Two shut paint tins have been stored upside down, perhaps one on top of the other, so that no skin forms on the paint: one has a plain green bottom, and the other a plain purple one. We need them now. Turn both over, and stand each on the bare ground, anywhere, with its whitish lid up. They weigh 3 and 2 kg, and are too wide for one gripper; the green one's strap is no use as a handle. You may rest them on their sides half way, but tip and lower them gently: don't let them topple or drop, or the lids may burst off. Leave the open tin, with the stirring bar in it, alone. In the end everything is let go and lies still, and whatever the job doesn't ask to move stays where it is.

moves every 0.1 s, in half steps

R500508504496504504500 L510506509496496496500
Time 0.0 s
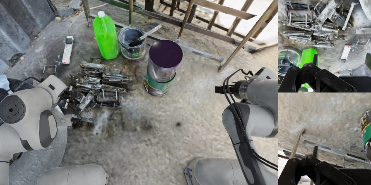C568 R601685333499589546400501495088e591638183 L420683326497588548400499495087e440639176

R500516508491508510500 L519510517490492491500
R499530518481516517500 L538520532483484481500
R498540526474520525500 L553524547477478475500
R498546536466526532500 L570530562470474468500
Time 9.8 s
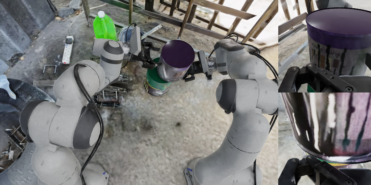C568 R555740383404528495495501600088e596638304 L534700383594533504505500400087e447623278

R506500496502502494500 L477482491
R506500500 L476484493
R506500498 L478488493
R504500502 L480494497
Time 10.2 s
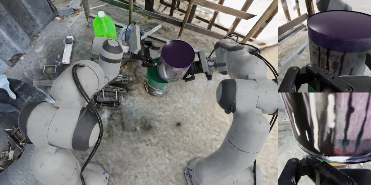C568 R555740384404528495495501600088e596638304 L533698383594533504505499400087e447622277

R504500504 L480496499
R504500508 L482498501
R500500500500500500500 L500500500500500500500
L500500500
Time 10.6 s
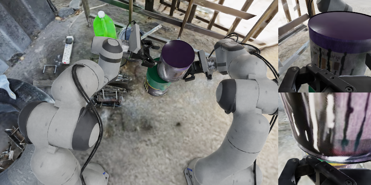C568 R555740384404528495495501600088e596638303 L533698384594533504505499400087e447622277

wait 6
R506488496502500498500 L494504494500500502500
R515476491502502496500 L493506484500502504500
R515464491 L495506484
R515454491504502498500 L497506486
R507442488504500496500 L493504486
R501432488502500494500 L489502485
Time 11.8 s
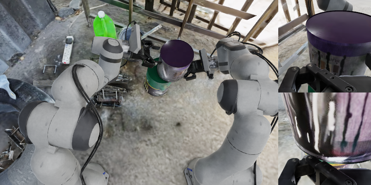C568 R556738385404529497496499600088e596636302 L534698384594533504505499400087e447622277

R495420484503498490500 L483496483500502502500
R489406481501496486500 L479492481
R479392479501496482500 L475482478502504500500
R469380476503496482500 L475474474502504498500
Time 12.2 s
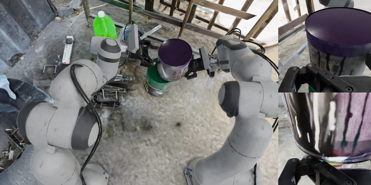C568 R557735385407536497497500600088e595633299 L531697384595532504505499400087e446622277

R460376474503494484500 L484466471502506498500
R450376471505494488500 L494456470502506496500
R450388463504492496500 L514454465504506496500
R453400455504492502500 L530454460504506496500
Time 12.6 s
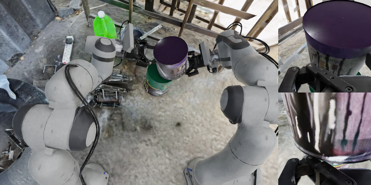C568 R557729385410544497497501600088e594628293 L527696383595531503504498400087e445621276

R463410444504492506500 L545460451504504498500
R472416436504492506500 L554464441
R482416429504492506500 L562464430
R491412423506492506500 L569464424
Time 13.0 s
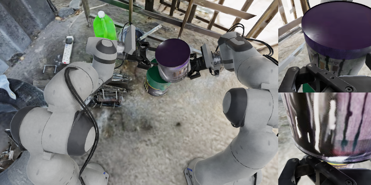C568 R559728380411545496497502600088e594626290 L529694379595531501502498400087e445620273

R499408416508492508500 L573462418
R503404410507492510500 L577462412
R506404406507492512500 L578462408
R506404404509492513500 L576464406
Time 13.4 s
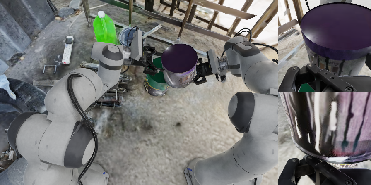C568 R567727370411546496497503600088e596622283 L537692369595531500501498400087e446617266

R506406404509492513500 L574468406
R504410404509492513500 L572472408
R504412406509492513500 L570474408
R504416406509492513500 L570478410
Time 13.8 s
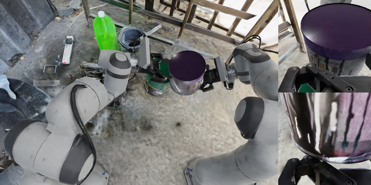C568 R575727359412547497498503600088e598619277 L545691358595531500501498400087e447615259

R502420406507492514500 L567480412
R502422408507492514500 L567484412
R501428410509490515500 L567488414
R501434412509490515500 L567494416
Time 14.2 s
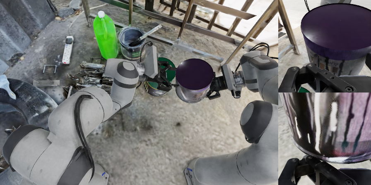C568 R582729349412547497498503600088e600617272 L552693348595531501501498400087e447614254

R499442416509490515500 L565502420504498496500
R497450416509492515500 L563508424
R493460421509492515500 L558518429
R490468427509492517500 L556524435
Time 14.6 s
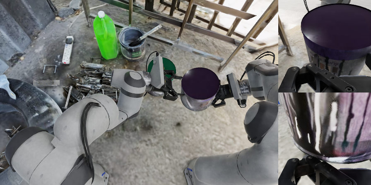C568 R589733339412547497498503600088e602617270 L559698338595530501501498400087e449613252

R486480435509490515500 L554534443
R481492443509490515500 L553542449
R479502451509490515500 L551550457
R477510455507490514500 L550556465
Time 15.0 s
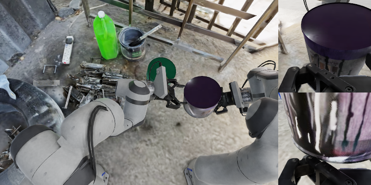C568 R593741332411546498499502600088e604618273 L563706331595530501502498400087e450614253

R474514460507490514500 L550560471
R472518464507490514500 L549562477
R470518470509490515500 L547562483504500496500
R465518478509492517500 L545562487506498496500
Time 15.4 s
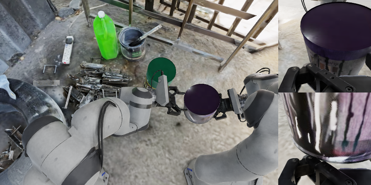C568 R596752328412547496498504600088e606622280 L565717327595530501501498400087e453616258

R463514488511492519500 L542558495506498496500
R458510491511492519500 L540554498504498494500
R454504497511492519500 L540544502504498494500
R452498499511492519500 L540536506504498494500
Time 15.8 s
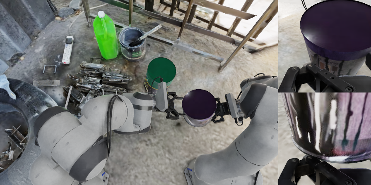C568 R598764326412547496498504600088e609628290 L566731324595532502502498400087e457619266

R452490503511492519500 L542520509504500492500
R451482507511492519500 L545510513504500492500
R453478511511494519500 L545502515505500490500
R453476513509494517500 L543498519505498490500
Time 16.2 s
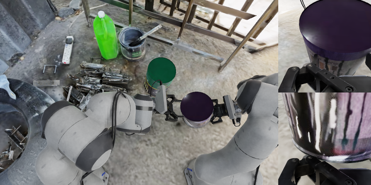C568 R598771326412547496497503600088e610633295 L565739324594533501502498400087e459622271

R457474511509496517500 L539498518504498492500
R461474510509496515500 L535498516504498492500
R469474508509498513500 L529498514504498494500
R479476509509498511500 L523496513504498496500
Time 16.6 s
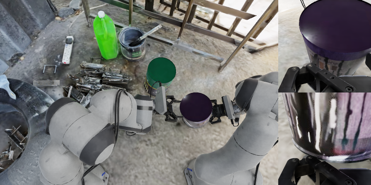C568 R598774327412547495497504600088e611636298 L566742324594533502503498400087e460624274

R485480509510498509500 L513500515504498500500
R493486510510498507500 L501508514504498502500
R501488510510498505500 L491510513504498504500
R507492510510498503500 L483510511504498504500
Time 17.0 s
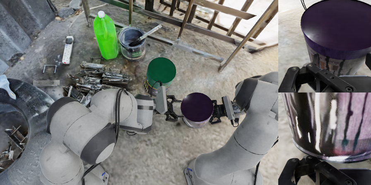C568 R598775327412547496497503600088e611637299 L566742325595532502503497400087e461624275

R517494511508498498500 L473510508506498504500
R529496512508498496500 L468508506506498504500
R539494510508500494500 L466508500506500504500
R550494509506500492500 L466506496506500504500
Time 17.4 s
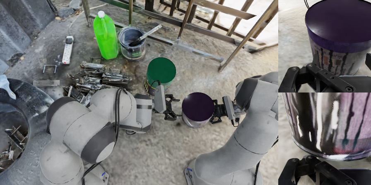C568 R600776328412548497497501600088e612638299 L564743327594533504505497400087e461624275

R558496505505498490500 L466504494506502504500
R564496502505498488500 L468502492506502502500
R566496498503496488500 L469498490506502502500
R568498494501494488500 L469496490506504502500
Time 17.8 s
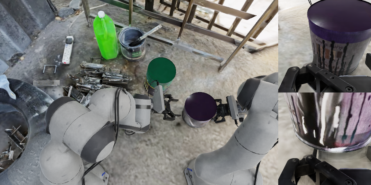C568 R607777329414552499499500600088e614638299 L563744327594534504506497400087e460624275

R568494494501494488500 L469496488506504502500
R564492494501492490500 L469494488506504502500
R556492493500492492500 L469492488506504502500
R547490491498492494500 L469492486506504502500
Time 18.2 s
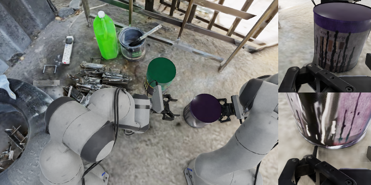C568 R615776330417555500499499600088e615637298 L562745327594534505506496400087e460624275

R539490488498494496500 L471490486508504502500
R533488488496494496500 L471490486508506502500
R531488486496494498500 L473490486508506500500
R529486486496492498500 L473490486506506500500
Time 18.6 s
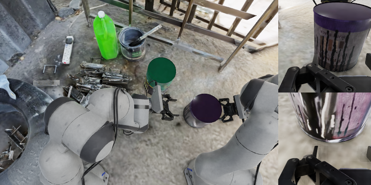C568 R618776330418557500499499600088e616637298 L561745327594534505506497400087e460624275

R529484488498492498500 L473492486506504502500
R523484487498494500500 L475492486506504502500
R519486487498494500500 L475492484506504502500
R513486487498494502500 L477490487506504502500
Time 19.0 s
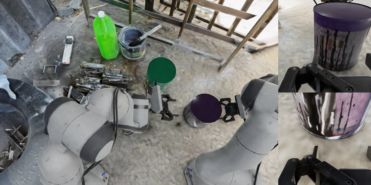C568 R620776330418558500499499600088e616637297 L560745327594534505506497400087e459624275

R511488487498494502500 L477490487506504502500
R500500500500500500500 L500500500500500500500
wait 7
R512480499504496498500 L482492497506504502460
R522460499508492496500 L466484494514506503460
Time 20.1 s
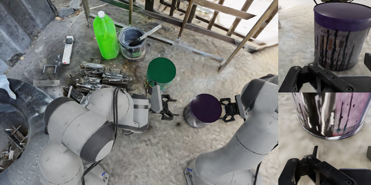C568 R620775330418558500499499600088e616637297 L560745328594534505506497400079e459624275

R538422498514482495500 L439470488526514506460
R553386493520474493500 L413458479538520508460
R563346488529464492500 L392448471547526511460
R565322484535456490500 L380444467553528511460
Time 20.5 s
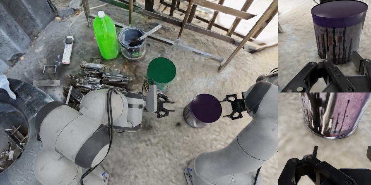C568 R628763331421561496488490599088e615631290 L551741328593537503498513401040e456621270

R555320481539452488500 L380446463557530511460
R543326481541448486500 L386454459559530512464
R523348477541446486500 L396464458559530514474
R507368476539446486500 L406474458559530514483
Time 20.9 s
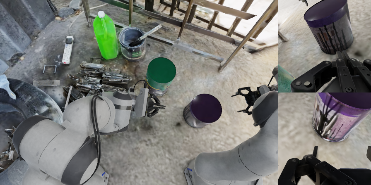C568 R635739331427568492465473590088e611621276 L537736326591541501483539409003e449615259

R487394475539444488500 L418482461559532514493
R471412476539444486500 L426490464559532514500
R451434475539442486500 L440502468559532514500
R437450474539442486500 L452512473559532514500
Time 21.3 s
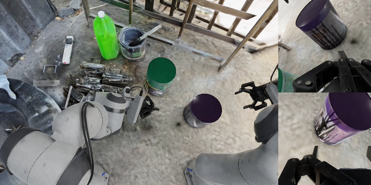C568 R633726330434574489443460572088e606616263 L529735322589546500469560427000e446613253

R433466474541444484500 L475530476561530514500
R435478476543444483500 L493542482561530516500
R441486474543444483500 L527560488561530518500
R445490475543444483500 L559576490559530518500
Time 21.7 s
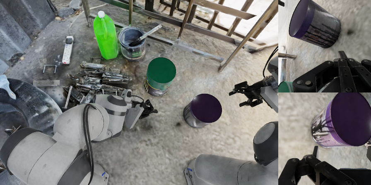C568 R624722330442581488425453547088e601613252 L529740320586550502457576452000e448614253

R453498475543444483500 L596596496557530517500
R457504475545444481500 L622610505555528515500
R465510476541448482500 L630612512547524515500
R471514476539452484500 L625610518539522514500
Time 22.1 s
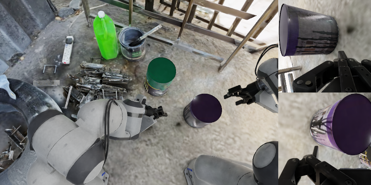C568 R619722328451587492414453519088e597612241 L546752319584554505448583479000e456619265

R479514479533458486500 L605596518531516512500
R485516481529462488500 L587582521525512510500
R489514485523470491500 L563562518519508509500
R491512487516476493500 L545546515516506507500
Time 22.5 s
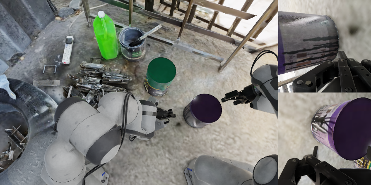C568 R617723327455589496411455501088e596612234 L558762320583556506445583491000e465626275

R495510490512482495500 L525530512510504507500
R497506490508486494500 L511518509508504506500
R498504492506488494500 L502510506506502506500
R498504492504488494500 L500506504506502506500
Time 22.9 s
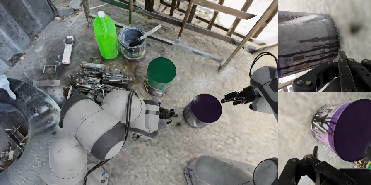C568 R617724327456590497410456498088e595612233 L561764321583556506444583493000e467629278

R498504494504488496500 L498506500506502506500
R498504494504488496500 L498506500506502504500
R498504494504490496500 L498506498504502504500
R498504494504490496500 L498506498504502504500
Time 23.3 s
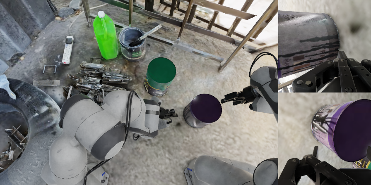C568 R617724327456590497410456497088e595612232 L561764322583556506444583494000e467629278

R498504494504490496500 L498506498504502504500
R498504494504490496500 L498506498504502504500
R498504494504490496500 L498506498504502504500
R498504494504490496500 L498506498504502504500
R498504494504492496500 L498506498
R500502494 L500504498
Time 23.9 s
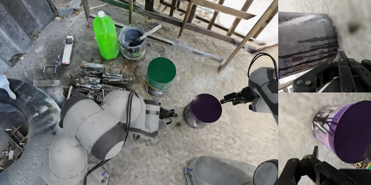C568 R616724326458591496410458494088e596612232 L561765321582557506443582495000e467629278

R500500494
R502498496
hold
hold
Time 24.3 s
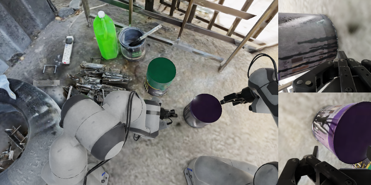C568 R616724326458591497410458493088e595613231 L561765321582558506443582496000e468629278

hold
hold
R492522498 L508500502
R478544495 L518502503
R464566492 L530504502
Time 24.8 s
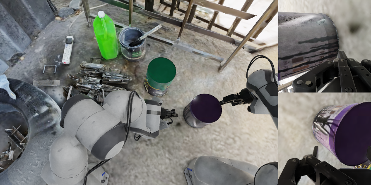C568 R615727325459591497409459492088e596613231 L562765322582557506443582496000e468629278

R456580491 L538506502
R456568495 L542508503
R456552501 L544508503
R462534506500504506500 L538508504
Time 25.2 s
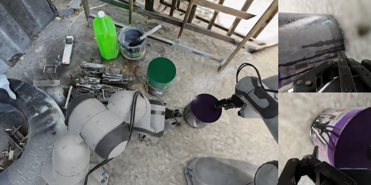C568 R609737323460591496409459491088e596613232 L568765321582557506443582496000e471631279

R465522510500504506500 L534506506500498502500
R471516510500504506500 L528504506
R473512510 L524502505
R473510508 L520500505
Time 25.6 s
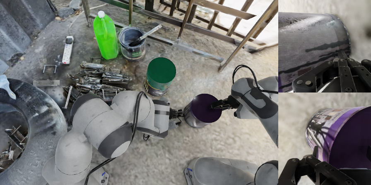C568 R606739323459591496409458491088e597612232 L572766322581558507442581496000e473633280

R471508508498502504500 L518500505
R464508502 L514504505
R458506497498504500500 L512504503
R456502497500506492500 L510504503
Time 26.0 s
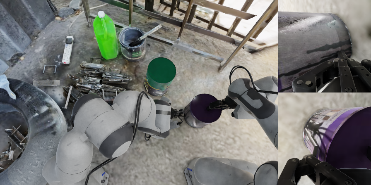C568 R604740323460591496409460490088e596613232 L573766322581559507442581496000e474634280

R454494493503508486500 L510502503
R449486489501506480500 L510500503
R441482486501506478500 L508500502
R435478484501506476500 L508498502
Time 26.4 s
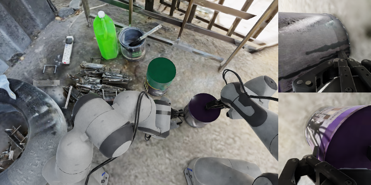C568 R601739324470595499405470490088e594613226 L572767322580560507441580495000e474634280

R433480482502506472500 L506494500
R431484480500506470500 L504492500498500494500
R431490480500506470500 L506490500498500492500
R431492480498508468500 L486478499498500492500
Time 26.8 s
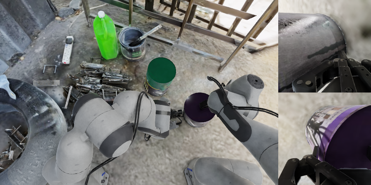C568 R596735324484599501402484489088e590616218 L571768322579561507439579495000e474634280

R433496480498508468500 L466468498498502492500
R437500482498508470500 L440454496498502492500
R441504482496506472500 L418444495500502492500
R451510481493506476500 L410442491500502494500
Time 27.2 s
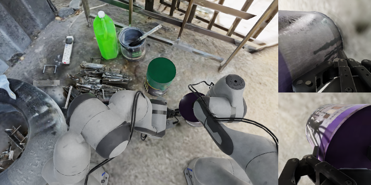C568 R588732324502600504401502490088e584618211 L565766323580560508440580495000e470631279

R453516481491506477500 L405440486
R457518479489506479500 L403440482496504496500
R457520479487508479500 L401440480494504498500
R465520480487508483500 L423450481494502498500
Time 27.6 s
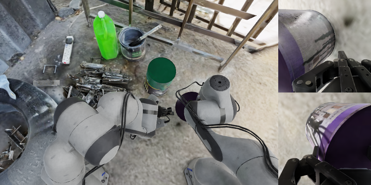C568 R583730324512599506401513490088e582619209 L554761324579561509439579496000e464625274

R465522480487508485500 L425450479
R463524482485508487500 L423448479494502498500
R461524482485508487500 L413446479494504498500
R465526482485508489500 L429452482494502498500
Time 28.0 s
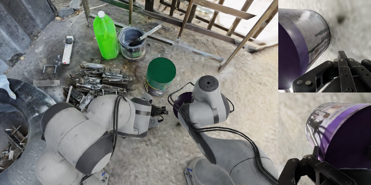C568 R580730324518598506402519491088e581619209 L546757324578562508438578496000e460621269

R463528484485508491500 L425450481
R461528484485506491500 L423448479494502498500
R457528481485506489500 L413444479494502500500
R463526482485506491500 L429452480494502500500
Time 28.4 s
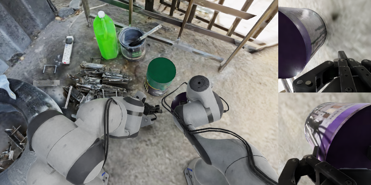C568 R576729324523597506403524491088e580619211 L537753324577563508437577496000e455617263

R463528482485508491500 L427448478494502500500
R467530482485508489500 L423446475494502500500
R467534482487508487500 L415442477494502500500
R475532482487508489500 L431452478494502500500
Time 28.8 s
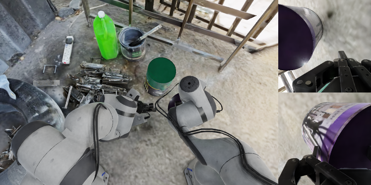C568 R571730324528596506404528491088e579618213 L526747325575566509435575497000e449614254

R475532480487508489500 L429450476494502500500
R479534481485510489500 L425450473492502502500
R479532479485510487500 L417446475492502502500
R485532479485510489500 L433454474492502500500
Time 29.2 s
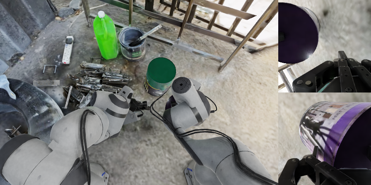C568 R567730324530595507405531491088e578618215 L517742326573568508432574497000e445612247

R487534479485510485500e479484555 L431454474492502500500
R487538479485512481500 L430452472492502502500
R493534482485510481500 L419448473492502504500
R509530487485510483500 L438458472492502502500
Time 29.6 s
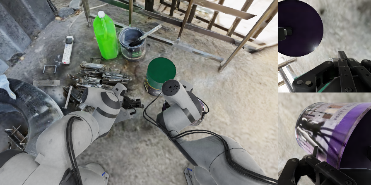C568 R561732323535594506407535491088e577617218 L508736327572569508431572497000e441612239

R515530487487512485500 L436456470492500504500
R517528489487512485500 L432458470492502504500
R513524487487512483500 L422452471492502506500
R517520487487512485500 L436462470492500504500
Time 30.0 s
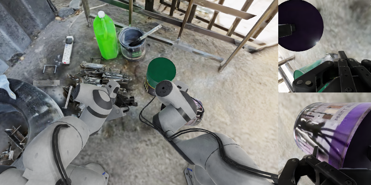C568 R558733323538592506408538492088e576616221 L499731328569572508428570498000e439612232

R519520487487512483500 L434460470492500504500
R519518489487512483500 L432460468490500505500
R521518489487510481500 L422454469490502507500
R527516492489510483500 L438466470490500505500
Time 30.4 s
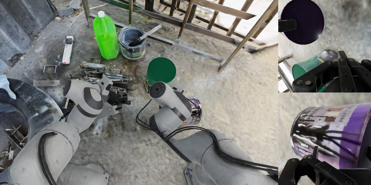C568 R556736321541591504409541491088e575615224 L490725329567574507426567498000e437612225

R524512495491510483500 L438462472492500506500
R526508500493512484500e487494543 L435460474492500508500
R520512499493512484500 L425456475489502509500
R510512497493512486500e485494547 L441464476490500505500
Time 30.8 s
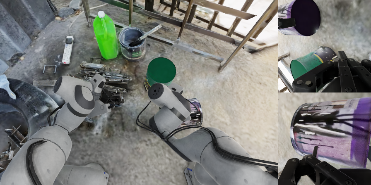C568 R557737321544589505411545492088e575615227 L481720329564576507424564498000e437613219

R504518494491512485500 L439460478490500505500
R496518494491510487500 L435460478490500507500
R490516493493508490500 L423454481489500509500
R490514493492508492500 L439464480490500507500
